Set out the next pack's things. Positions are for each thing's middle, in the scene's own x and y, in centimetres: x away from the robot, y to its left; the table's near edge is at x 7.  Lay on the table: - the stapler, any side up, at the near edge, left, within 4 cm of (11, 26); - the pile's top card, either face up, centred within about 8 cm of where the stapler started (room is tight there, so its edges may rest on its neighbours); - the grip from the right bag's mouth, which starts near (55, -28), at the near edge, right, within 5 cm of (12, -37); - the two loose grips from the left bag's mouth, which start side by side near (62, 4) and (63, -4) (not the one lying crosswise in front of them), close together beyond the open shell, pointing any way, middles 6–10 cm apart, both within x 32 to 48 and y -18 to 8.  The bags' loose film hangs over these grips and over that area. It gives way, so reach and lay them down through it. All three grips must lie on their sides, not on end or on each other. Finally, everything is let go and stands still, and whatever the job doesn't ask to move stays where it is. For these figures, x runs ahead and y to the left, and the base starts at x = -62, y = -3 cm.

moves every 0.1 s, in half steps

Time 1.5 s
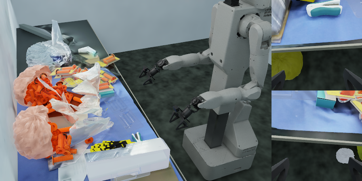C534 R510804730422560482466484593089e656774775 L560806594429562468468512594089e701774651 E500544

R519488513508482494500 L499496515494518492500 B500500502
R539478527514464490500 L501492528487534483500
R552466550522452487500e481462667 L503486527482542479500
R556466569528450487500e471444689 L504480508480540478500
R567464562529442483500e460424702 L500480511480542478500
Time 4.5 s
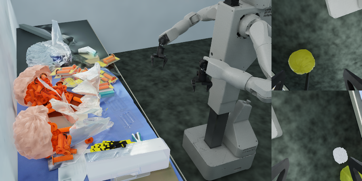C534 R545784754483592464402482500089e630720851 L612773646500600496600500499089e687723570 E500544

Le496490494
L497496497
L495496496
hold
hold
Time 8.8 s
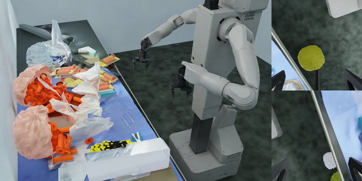C534 R507784737483592464402482500089e592720833 L574773629500600496600500499089e648721553 E500544

B519503500
B519503500
B520503500
B520503500
B520503500
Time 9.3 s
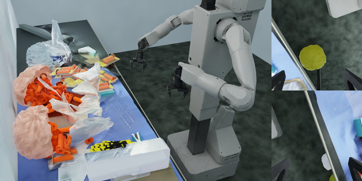C534 R501784735483592464402482500089e586720831 L568773626500600496600500499089e643721550 E500544

B520502500
B520502500
B520503500
B520503500
B519503500
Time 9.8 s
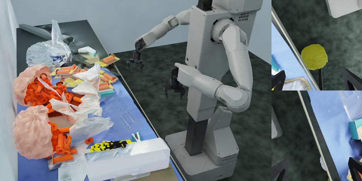C534 R495784732483592464402482500089e580720828 L562773623500600496600500499089e637721547 E500544

B519503500
B519503500
B520503500
B520503500
B520503500
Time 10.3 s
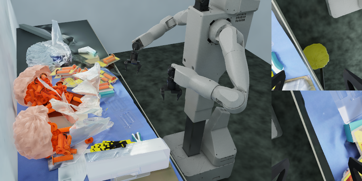C534 R490784730483592464402482500089e575720826 L557773621500600496600500499089e631721545 E500544

B520503500
B520503500
B520503500
B520503500
B519503500
